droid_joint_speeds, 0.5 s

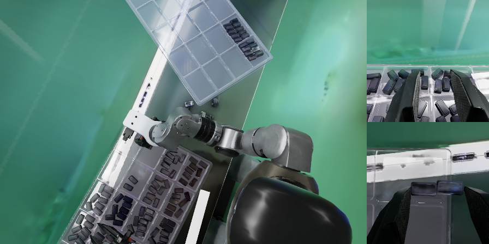R joints -37 -1 -6 -2 59 78 -62, 339 -95 56, 56 -2 -83, -9 -99 -4, 53. L joints -5 15 15 -28 -12 42 -18, 331 188 120, 94 -17 -30, -16 -99 4, 29. Camera 169 2 881, 8 -20 -98, -93 -36 0

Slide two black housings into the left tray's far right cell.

[-0.02, 0.05, 0.11, 0.07, -0.03, -0.10, 0.02, 0.44, 0.00, 0.00, 0.00, 0.00, 0.00, 0.00, 0.00, 0.66]
